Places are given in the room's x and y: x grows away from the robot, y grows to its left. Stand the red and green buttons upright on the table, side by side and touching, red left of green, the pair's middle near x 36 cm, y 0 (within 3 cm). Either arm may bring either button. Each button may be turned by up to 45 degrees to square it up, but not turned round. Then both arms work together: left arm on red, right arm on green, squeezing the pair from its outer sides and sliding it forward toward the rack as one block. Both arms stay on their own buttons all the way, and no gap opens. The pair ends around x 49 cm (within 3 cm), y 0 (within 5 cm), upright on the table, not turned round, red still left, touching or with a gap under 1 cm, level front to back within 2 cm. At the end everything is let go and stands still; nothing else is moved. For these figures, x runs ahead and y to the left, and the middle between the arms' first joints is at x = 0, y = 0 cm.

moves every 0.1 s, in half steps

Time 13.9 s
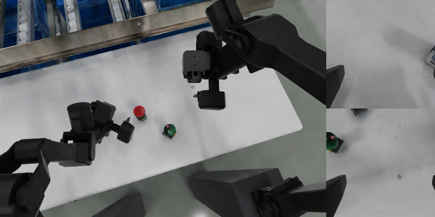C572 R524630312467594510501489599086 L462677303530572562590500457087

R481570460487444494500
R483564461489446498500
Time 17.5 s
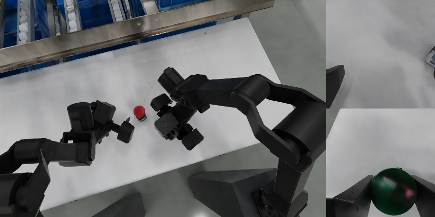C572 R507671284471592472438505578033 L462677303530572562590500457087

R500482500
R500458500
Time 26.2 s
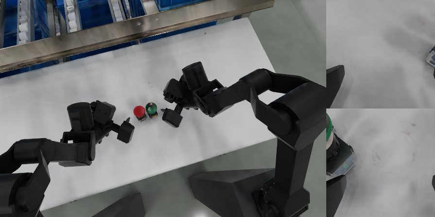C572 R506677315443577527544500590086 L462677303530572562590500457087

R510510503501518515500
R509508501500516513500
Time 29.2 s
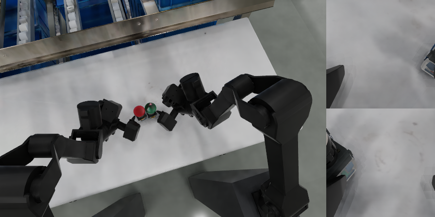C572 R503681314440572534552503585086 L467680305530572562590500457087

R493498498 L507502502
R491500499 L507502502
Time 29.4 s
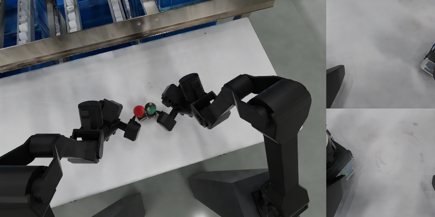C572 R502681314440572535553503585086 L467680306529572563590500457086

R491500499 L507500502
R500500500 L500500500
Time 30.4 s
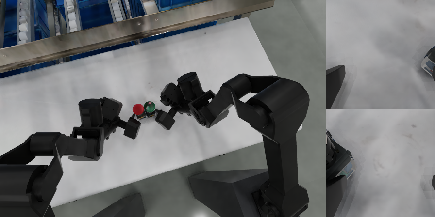C572 R502681315441572535553503585086 L467680307528573563591500458085

R490500525 L497500525
R488498526 L497500525
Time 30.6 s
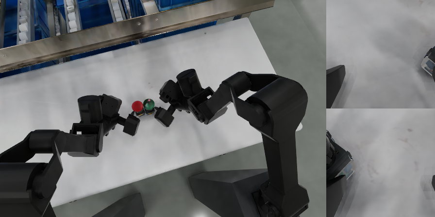C572 R501681318441572535553503585085 L466680310529573563591500458085

R488498526 L495500526
R490498525 L495500526
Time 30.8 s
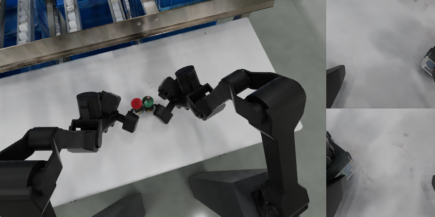C572 R500681321441572535553503585085 L465680313529573563591500458085

R490498525 L497500525
R490498525 L497498525
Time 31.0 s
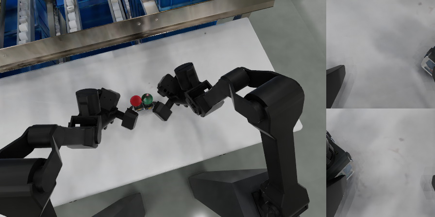C572 R499682323441572535553503585085 L464680315529573562591500458085

R490500525 L497500525
R489500523 L497500525
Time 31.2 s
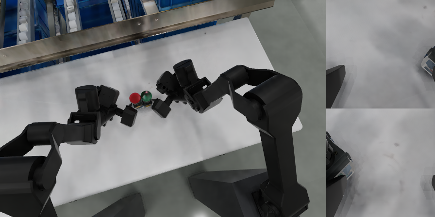C572 R499682325440572535553503585085 L464680317529573562591500458085

R490498525 L497500527
R491500522 L495500526
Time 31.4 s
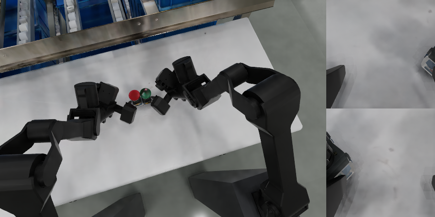C572 R498682328441572535553503584085 L463680320529573562591500458085

R489500523 L495500526
R489498523 L497500525
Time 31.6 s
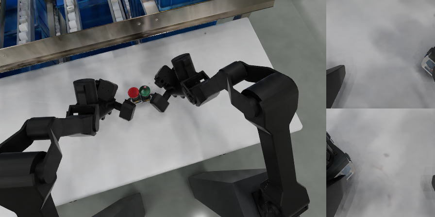C572 R497682330440572535553503584085 L462680322529573562591500458085

R490498525 L497500525
R489500523 L496500523
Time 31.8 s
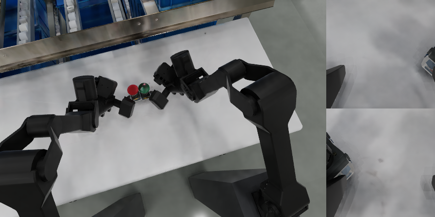C572 R496682333441572535554503584085 L462680325529573562591500458085

R492500514 L497498516
R493500511 L499500515
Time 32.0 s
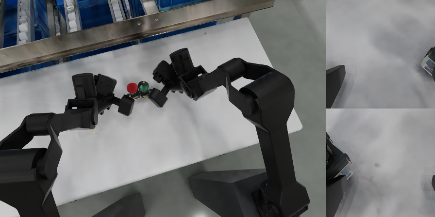C572 R496682335440572535553503584085 L461680326529573562591500458085

R495500515 L498500518
R493500515 L499500515
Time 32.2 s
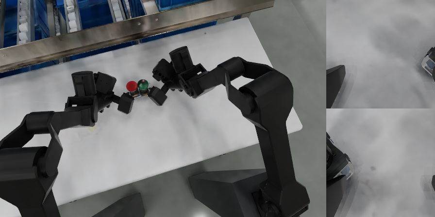C572 R495682337440572535553503584085 L460680328529573562591500458085

R494502513 L499502513
R494500513 L499500513
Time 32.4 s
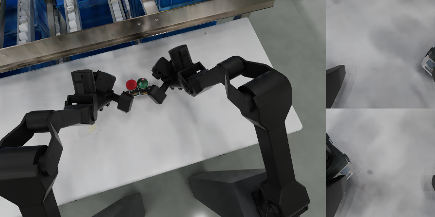C572 R495682338440572535553503584085 L460680330529573562591500458085

R494500513 L499500513
R493500511 L500500511
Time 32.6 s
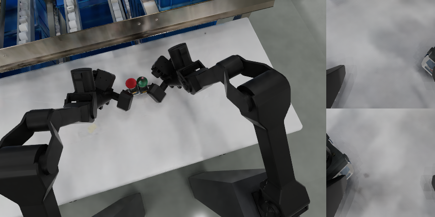C572 R494682339440572535553503584085 L460680331529573562591500458085

R493498509 L500502511
R496500506 L499502509
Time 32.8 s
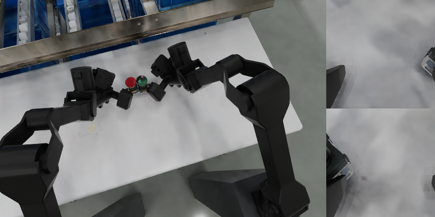C572 R494682340441572535554503584085 L459680332529573562591500458085

R494500507 L501500508
R494498507 L501500508
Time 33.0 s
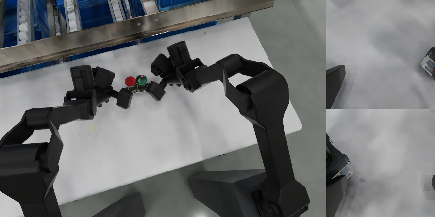C572 R494682341441572535554503584085 L459680333529573562591500458085

R494500507 L499500509
R493500505 L501500508
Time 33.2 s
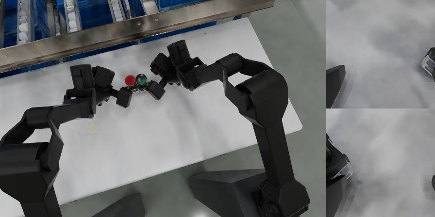C572 R494682342441572535554503584085 L459680334529573562591500458085

R496500506 L501500508
R496500506 L501502508
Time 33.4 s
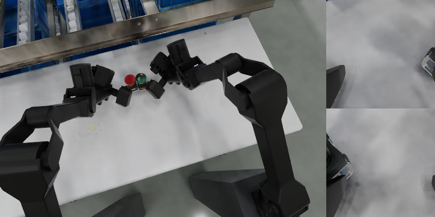C572 R493682343441572535554503584085 L459680334529573562591500458085

R494500507 L501502508
R494500507 L501500508
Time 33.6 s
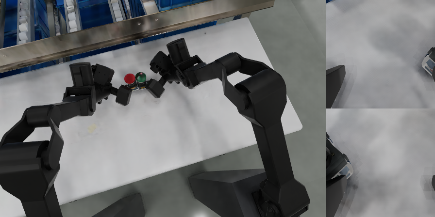C572 R493682344441572535554503584085 L458680336529573562591500458085

R494500507 L501502508
R496500506 L500500506
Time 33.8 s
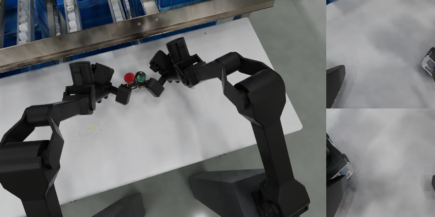C572 R493682344441572535554503584085 L458680336529573562591500458085

R496500501 L501502504
hold
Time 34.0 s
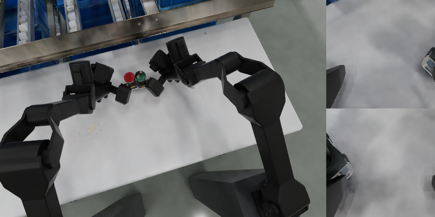C572 R493682345441572535553503584085 L458680337529573562591500458085

L504502499
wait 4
R504500500 L497500499
R508500504 L492500496
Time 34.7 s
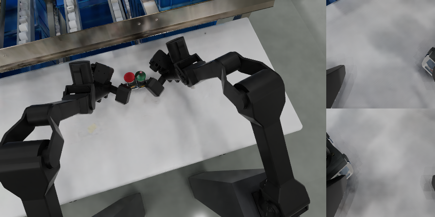C572 R493682345440572534553503585085 L458680337530573562591499458085

R513492506 L486492497
R517484506 L483486494
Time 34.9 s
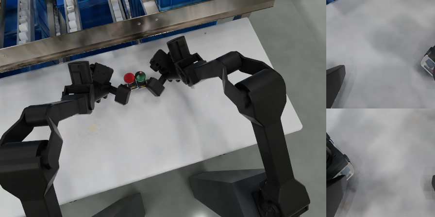C572 R493681345439572534552504585085 L458679336531572562590499457085

R532468505499502496500 L472468487497498503500
R542456503496502491500 L463456482493498505500
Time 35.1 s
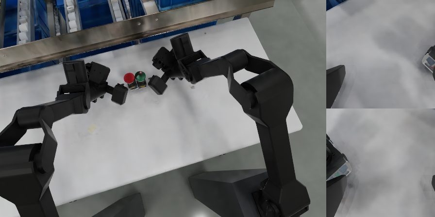C572 R496677345441573533552504585085 L455676335530573561590499457085

R548438497492502486500 L460438472488498507500
R555424492490502485500 L459424464484498508500
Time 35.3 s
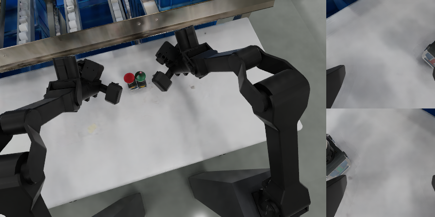C572 R501671345444577531553504585085 L451669332528577558590499457085

R537452495494500489500 L474450476489498506500
R515484501 L489484493
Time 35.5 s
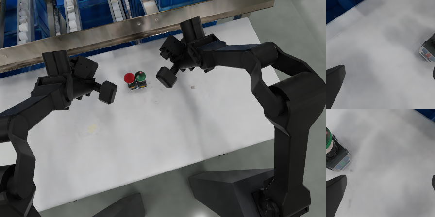C572 R504666344446579530553504585085 L449664330527579555590500457085

R504504500 L496504500
R504502500 L495502498
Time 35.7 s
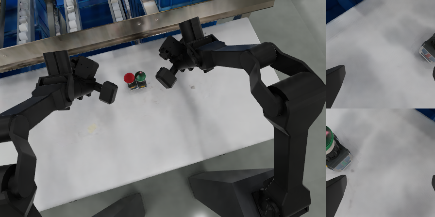C572 R503666344446579530552504585085 L450664330527579555590500457085

R504500500 L496502500
R504502500 L496502500
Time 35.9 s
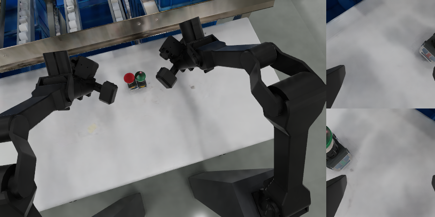C572 R504666344446579530553504585085 L449665330526579555590500457085

R501500502
hold
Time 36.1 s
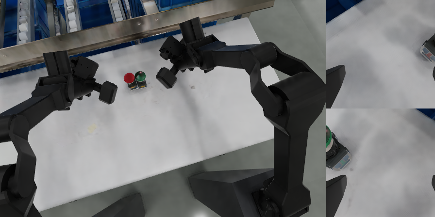C572 R504666344446579530553504585085 L449665330526579555590500457085

hold
hold
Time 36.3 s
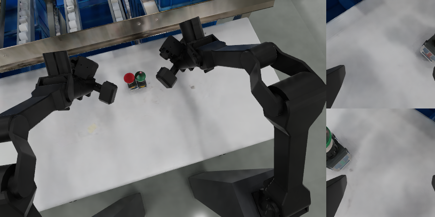C572 R504666344446579530553503585085 L449665330526579555591500457085

hold
hold
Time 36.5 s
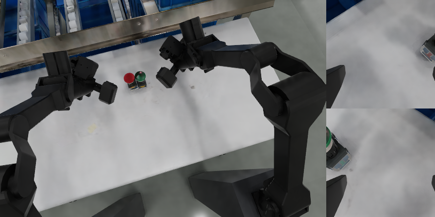C572 R504666344446579530553503585085 L449665330526579555591500458085

hold
hold
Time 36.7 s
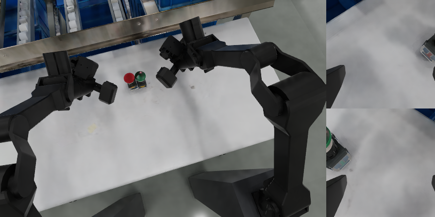C572 R504666344446579530553503585085 L449665330526579555591500458085

hold
hold
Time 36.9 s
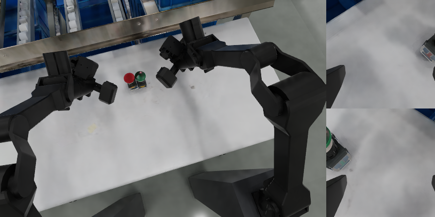C572 R504666344446579530553503585085 L449665330526579555591500458085

hold
hold
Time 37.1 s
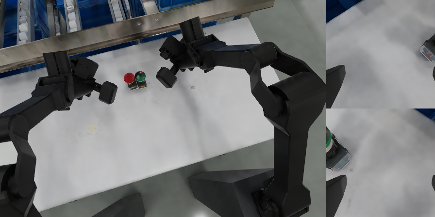C572 R504666344446579530553503585085 L449665330526579555591500458085

done
